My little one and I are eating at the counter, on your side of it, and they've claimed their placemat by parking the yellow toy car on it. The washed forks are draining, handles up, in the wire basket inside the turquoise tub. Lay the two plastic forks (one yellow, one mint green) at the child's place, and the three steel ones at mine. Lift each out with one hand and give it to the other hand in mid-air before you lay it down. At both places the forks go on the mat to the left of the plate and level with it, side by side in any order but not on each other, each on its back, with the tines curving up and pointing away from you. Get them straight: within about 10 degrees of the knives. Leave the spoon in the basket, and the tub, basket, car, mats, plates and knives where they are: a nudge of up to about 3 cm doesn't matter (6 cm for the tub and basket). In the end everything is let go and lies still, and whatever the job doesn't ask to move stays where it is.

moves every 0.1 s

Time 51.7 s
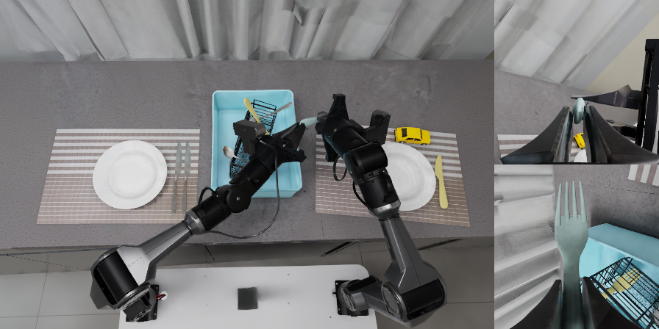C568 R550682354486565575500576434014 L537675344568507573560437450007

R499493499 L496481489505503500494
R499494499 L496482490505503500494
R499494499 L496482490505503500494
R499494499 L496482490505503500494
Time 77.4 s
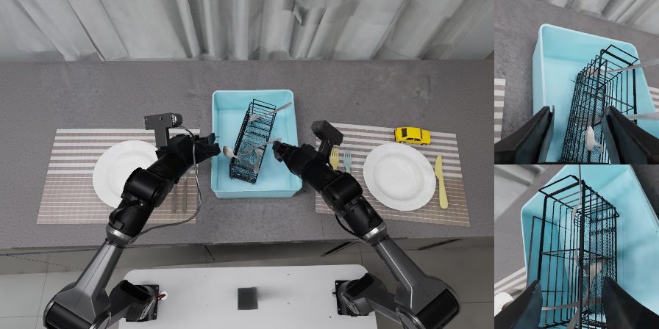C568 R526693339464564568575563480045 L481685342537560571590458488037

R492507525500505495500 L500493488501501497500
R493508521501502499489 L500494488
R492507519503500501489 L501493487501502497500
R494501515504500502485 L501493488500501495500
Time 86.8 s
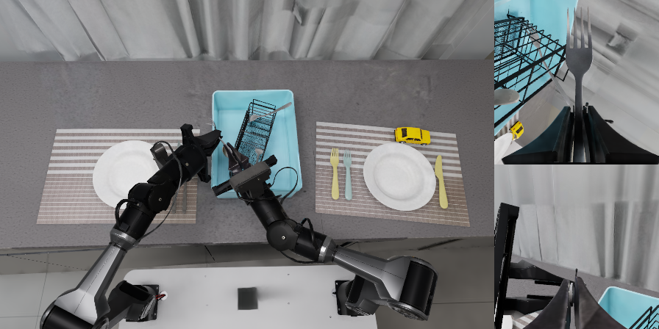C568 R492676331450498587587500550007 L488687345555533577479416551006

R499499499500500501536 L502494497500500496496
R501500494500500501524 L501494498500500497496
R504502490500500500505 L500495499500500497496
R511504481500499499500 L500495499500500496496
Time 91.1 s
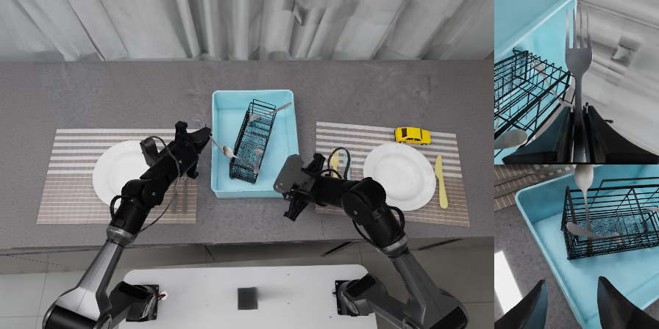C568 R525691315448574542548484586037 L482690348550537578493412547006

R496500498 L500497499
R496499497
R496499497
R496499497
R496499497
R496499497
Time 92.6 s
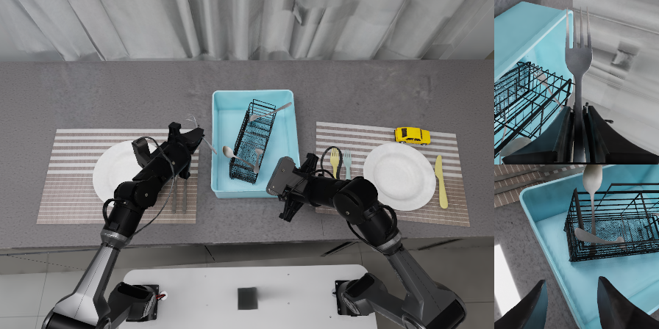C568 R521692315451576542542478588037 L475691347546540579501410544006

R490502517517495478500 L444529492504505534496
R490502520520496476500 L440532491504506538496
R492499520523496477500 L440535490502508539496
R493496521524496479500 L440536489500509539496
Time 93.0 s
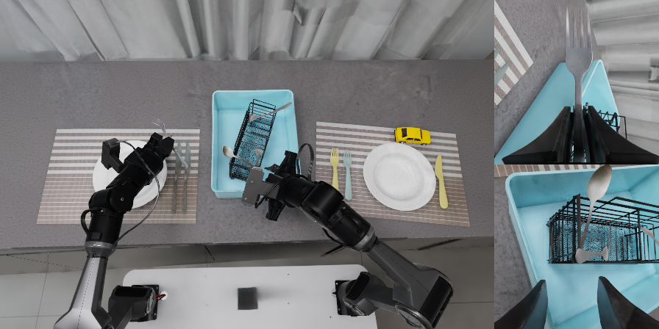C568 R515695319466578553526454585037 L454698344533551579538416538006

R496492518521496484500 L440537489498511538496
R499490516518497489500 L440537489496512538496
R503489512513499494500 L439537488494514537496
R506490509509500496500 L439537488492515535496
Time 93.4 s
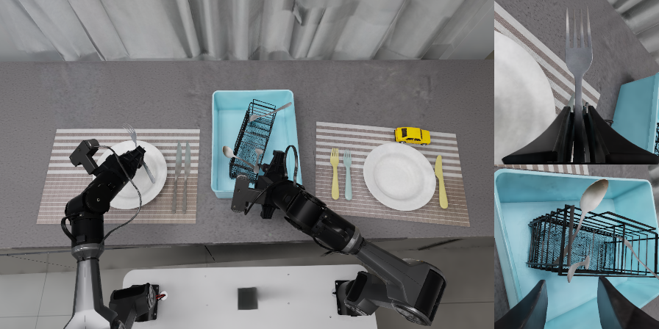C568 R512695321470573561517441579037 L433706341518563575574441532006

R507492508506501497500 L437539488490517533496
R508493507506501497500 L437541488488519531496
R508492507506501497500 L437539489488520528496
R508492507506501497500 L438536489488521525496
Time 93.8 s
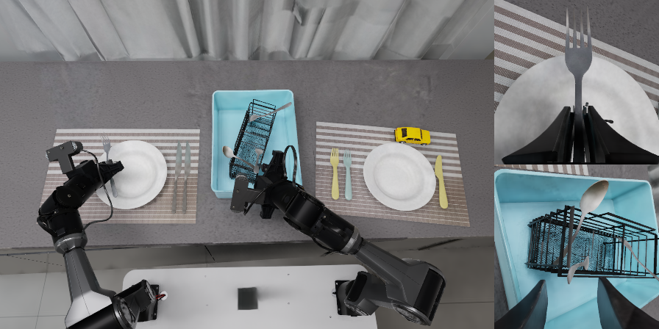C568 R512695321470573562517441579037 L410716336506575566594474521006

R509492507506501497500 L443533489489521521496
R509492507506501497500 L447532489490520517496
R509492507506501497500 L462526490492516511496
R509492507506501497500 L476521492494513506496
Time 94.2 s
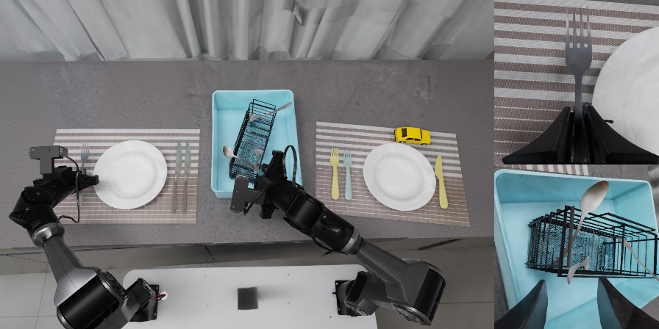C568 R512695321471573562517440578037 L391724333500581559600498503006

R508492507506501497500 L493514495496508501496
R507493506505501498500 L503509497497505497496
R506495503503501499500 L508507499498503495496
R505495502 L509507499498502494496
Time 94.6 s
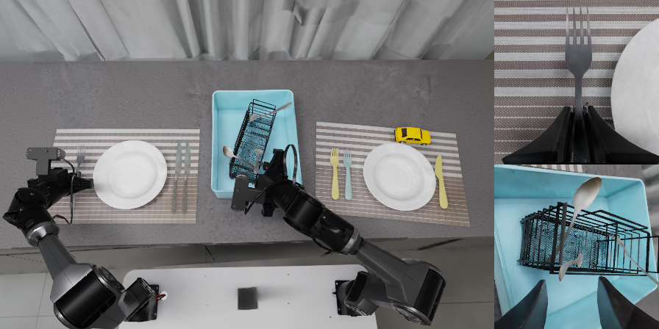C568 R513694323472572564516438577037 L388725332499582558600502499006

R504495502 L510507499498502494496
R504496502 L510507499498502494496
R505495502 L511506499498502494496
R504496502 L511506499498501494496
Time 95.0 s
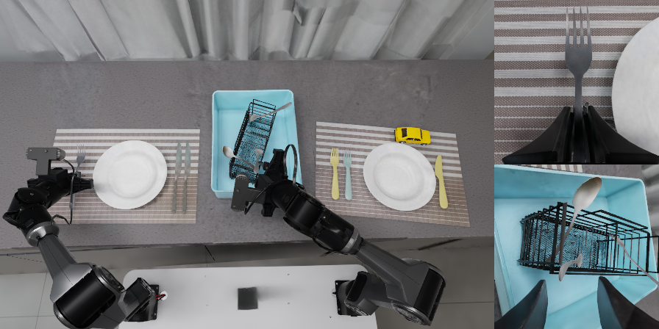C568 R513694323472572564516438577037 L388725332499582558600502499006

R504496502 L511507499498501494496
R504495502 L511506499498501494496
R504495502 L511506499498501494496
R505495502 L511507499498502494496
R505495502 L510507499498502494496
R503498503502502497500 L510511503498502494496
R502501505502502495500 L509516506498502495496
R501506508502503493492 L507526511499502496496
R500509511502504491492 L506533515499502497496
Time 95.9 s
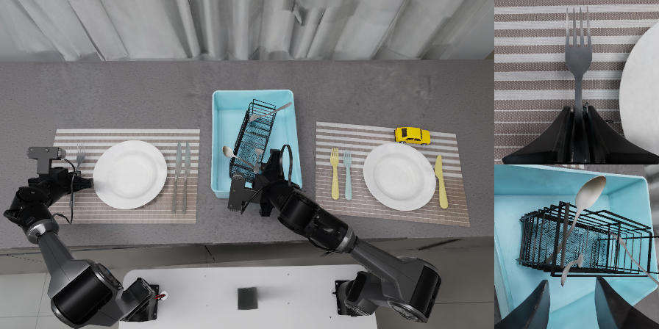C568 R512696323475572564515437576033 L387727334498582558600503499006

R501507511502504493491 L508535512499502496496
R504504510502503496495 L510533507498502495496
R505500507502502498486 L512525503498501495496
R506498506503502499488 L513519501498501495496
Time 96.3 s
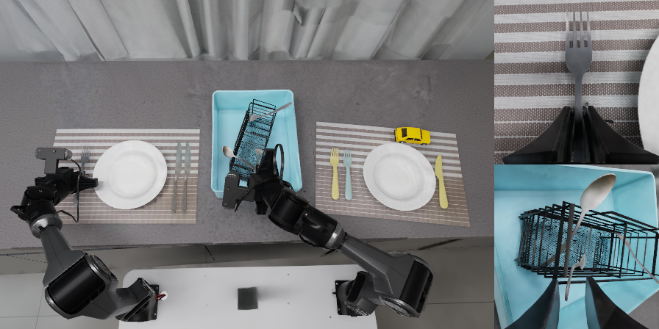C568 R511699325479574564513437576019 L386736337498582558600504498006

R506498507503502499482 L514514500499501495496
R506499507502502498487 L514512499499502494496
R506499507502501498500 L514511499498502494496
R507498507502501498500 L514511499498502494496
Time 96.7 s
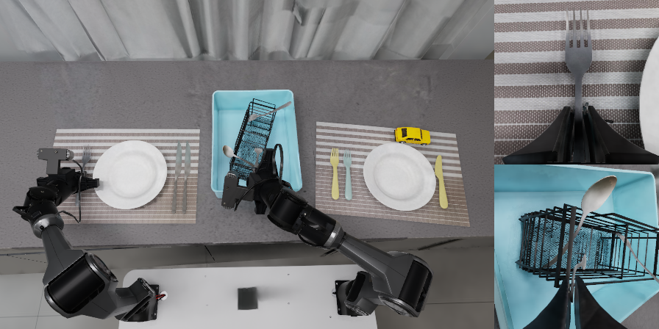C568 R510699325479573565513437576002 L386737337498581558600504498006

R507497506502501498500 L513510498498501494514
R507496505502501498499 L513509498498502494512
R507494503502501498499 L513508498498502494507
R507492501502501498499 L514507498498502494500
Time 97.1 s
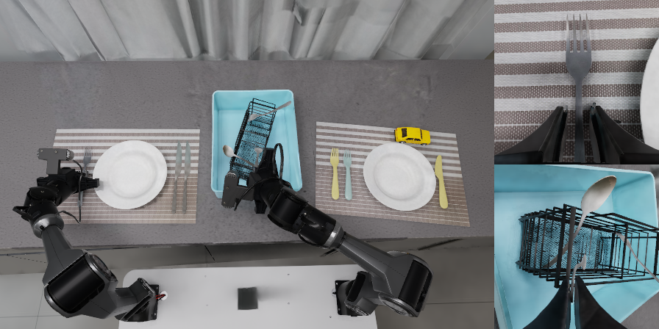C568 R510699326479573565514437576002 L386737338497581558600505498016

R507483496503501499499 L514502497498502494500
R508475492504500500499 L514497497498502494500
R510463488506499502499 L514485496498501493500
R512454487508498504499 L514474495498501494500
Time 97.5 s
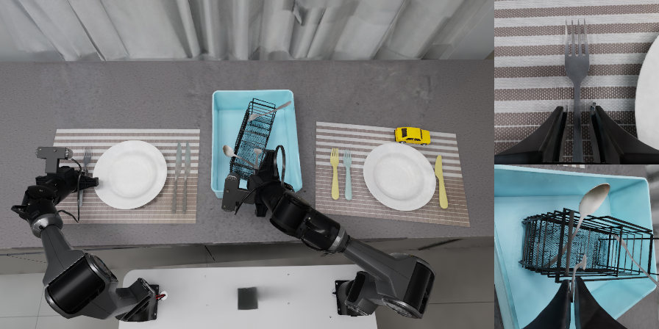C568 R510694322477572565514436576002 L387734338498581559600504498016

R515446486509496507499 L523468500498499491500
R517443486510495508499 L532468505498496488500
R518442486511495510499 L547472515497493482505
R516444485511495511499 L560475523497490478505
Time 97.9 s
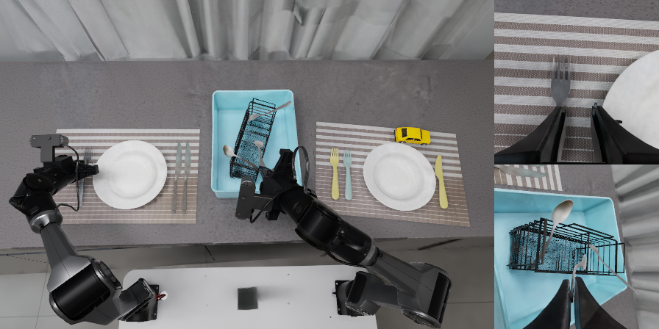C568 R514677317466563570517431571002 L394722342501581559600495504020

R512454492509499515499 L568477524497488476506
R508462499506504518499 L570478523496487476500
R502473509503510524499 L571478518496487476505
R498481516501514528499 L571477515495487476500
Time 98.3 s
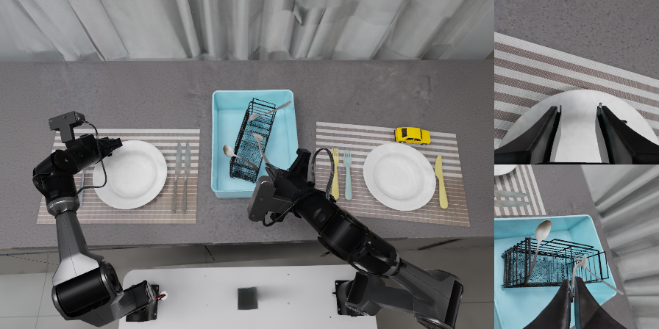C568 R515668316457553573535435567002 L414713352511579560594472519026

R496487520499516530499 L571478510494487476500
R495490522498516530499 L571477507494486476500
R495491522497515531499 L571479503493486476506
R495492521497515532499 L570479500492486476506
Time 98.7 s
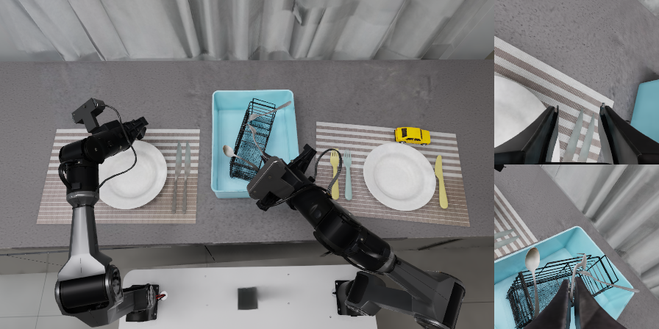C568 R513667322455544578565456562002 L437703356521576561580450534031

R494494521496513532499 L569478495492486477500
R493495521495512532499 L568478492491486477500
R492497521494511531499 L567478488491486477500
R491500522493511531499 L566477485490486477500
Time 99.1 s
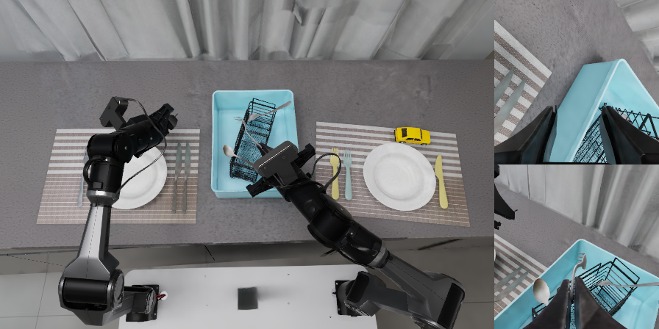C568 R511668328454536581584489553002 L460693355531573561558435548032

R491505522491510531499 L564477481489486476500
R492508523490509531499 L563476478489486476500
R493509521490508529499 L558477476488487477500
R494509520491507527499 L554478475488488478500
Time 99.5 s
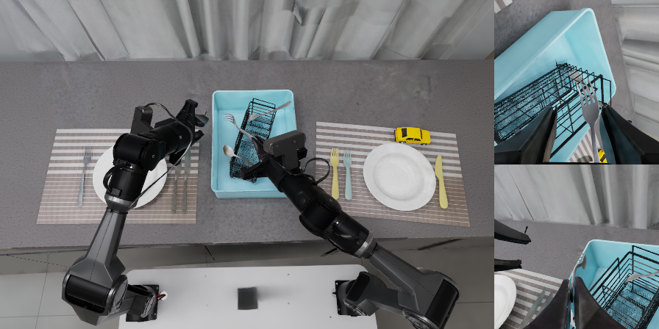C568 R508674334452533582588526541002 L481683348542568560531427562032

R496504516494505521499 L540485479490490484500
R497500512496504516499 L528491484492492488500
R499495507499502509499 L514498492495495495500
R501493504502501504499 L505501498497497499500
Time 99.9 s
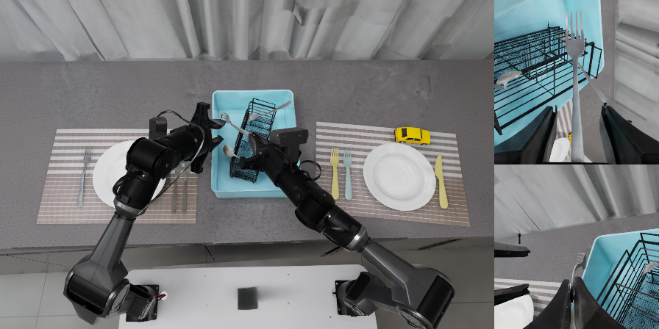C568 R507677338451532581584544533002 L490679343547566558515429568032

R502492502503500501499 L501503500
R502492502503499500499 L500505501
R502492502504499500499 L500505501
R502492501504499499499 L500505501
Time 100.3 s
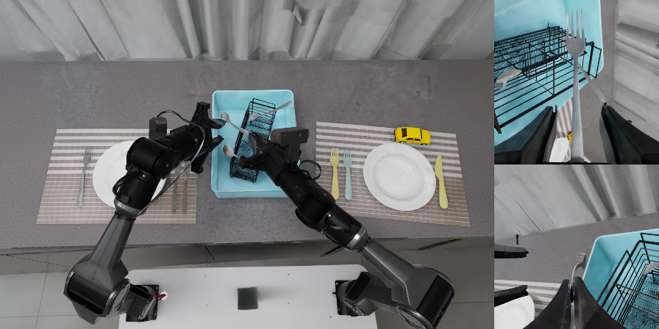C568 R507677338451532581583544533002 L490678343547566558515429569032

R502492501503500500499 L500505501
R502492501503500499499 L501505501
R502492501503500499499 L501505501
R502492501504500499499 L500505501
R502491501504500499499 L500504501
R502491500503500500499 L500504501
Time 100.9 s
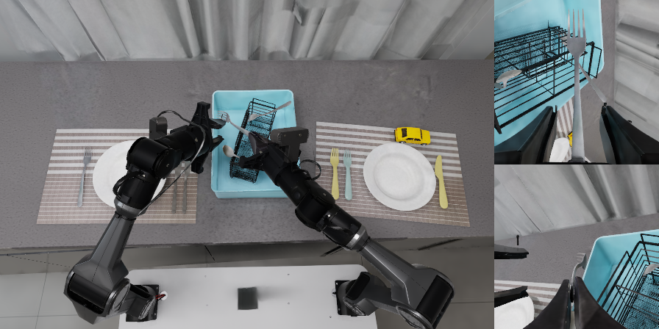C568 R507677338451531582584544533002 L490679343547566558515429569032

R502492500503500500499 L500504501
R502492500503500500499 L500505501
R501492501503499500499 L504509505500499501500
R501493501503499499499 L507512510500498500500
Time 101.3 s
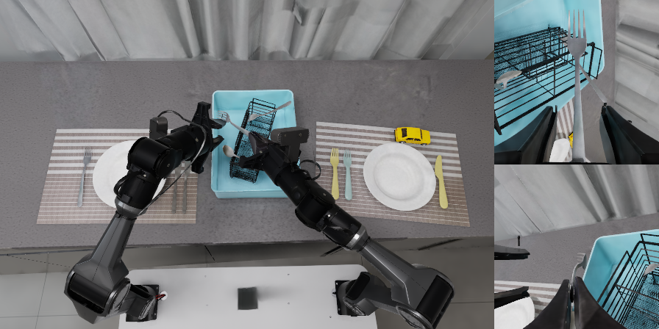C568 R507677338451531581583544533002 L491679344546566559515429569032

R501493502503499499499 L513520517501497498500
R500493503504500499499 L517526522501497498500
R500492503504500500499 L517526522501498498500
R500492503504500500499 L516522520
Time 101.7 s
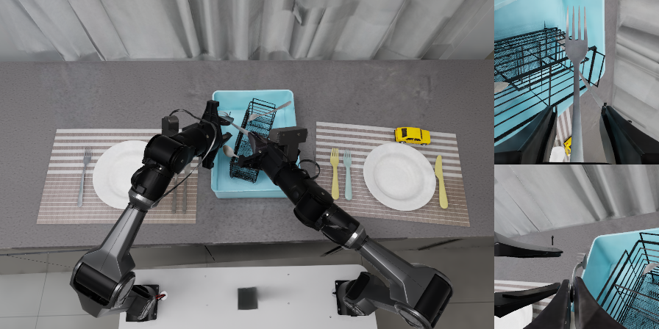C568 R506678339452532582584544532002 L495687350546566560512429569032

R500492502504499500499 L512515515
R499492502503499500499 L509510511
R500492502503499500499 L505505506502499500468
R501491502503499500499 L502501503502499500468
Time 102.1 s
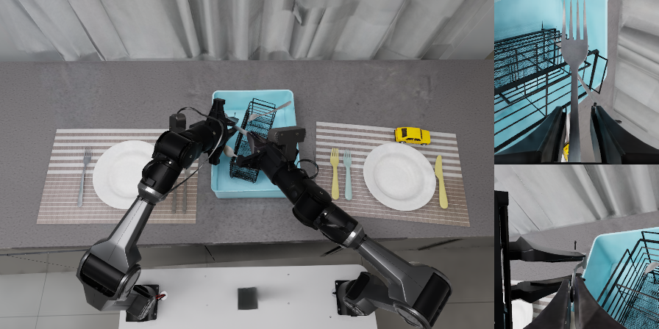C568 R506679339451532581584544533002 L498690353547565560512429569018

R502490501504499500499 L501499501502499500483
R501490500504499500499 L500498501502499500495
R501490500504499500499 L500498501502499500495
R501490500504499500499 L500498501502499500495
R501490500504499500499 L500498501
R501490500504499500499
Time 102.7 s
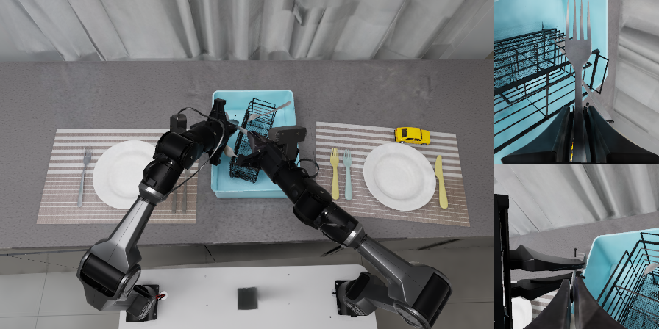C568 R506678340452532582584544533002 L498691353546565560512429569006

R501490500504499500499 L499498501
R501491499503499500499
R500492499
R500493498
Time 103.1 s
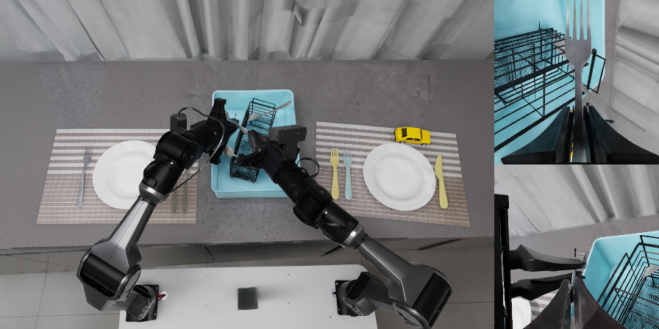C568 R506678340452531582584543533002 L499690354546565561512428568006

R500493498
R500493498
R500493499
R500493499
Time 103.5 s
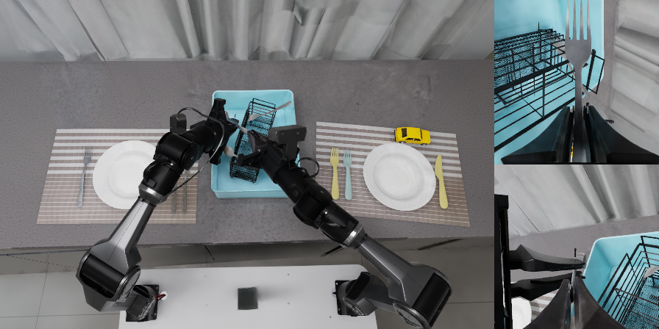C568 R506678340451531582584543534002 L498690354546564561511427568006

R500493499
R500493499
R501493499
R501493499
R500494499
R500494499502500501536
R500494499502500501536 L499501501
R502494497501500501524 L499502502
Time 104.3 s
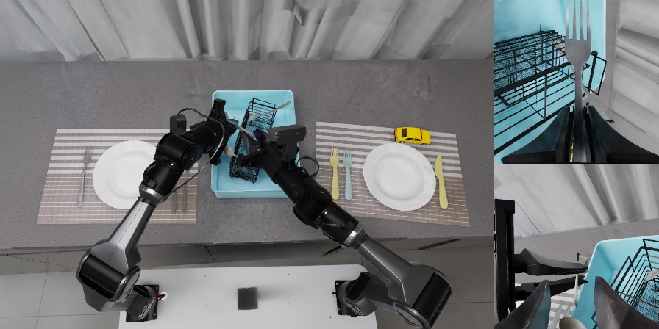C568 R506677340451529582584543535034 L498691354546565561511428568006

R504495494500500500505 L498501503
R507494488 L497501504
R510495483 L497500505
R514498481 L487503507502501502495
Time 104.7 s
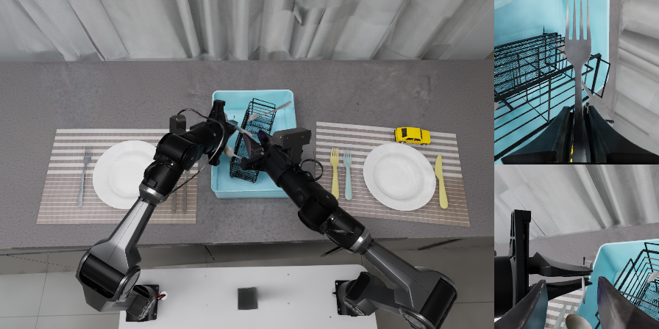C568 R507673336450527582583543537037 L497692354545566560513428569006

R517500481497502498500 L477506508502502505495
R520505490495506496500 L460510505504505511495
R523510498493509494500 L447510501506507516495
R526515509489512492500 L438512496507510519495
